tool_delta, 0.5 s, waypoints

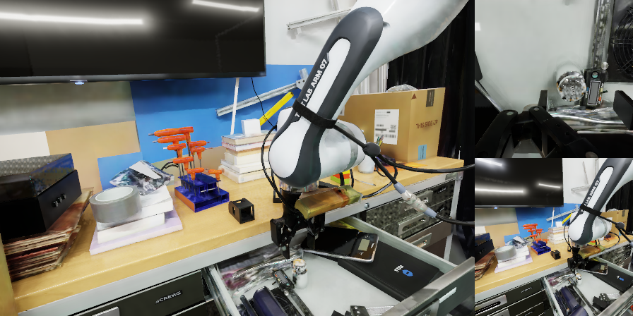R 125 359 495, 1 100 1, -91 1 -40, 67. Camera 652, -2 23 97, 100 7 0

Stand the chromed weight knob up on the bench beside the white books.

R496498568499500499499
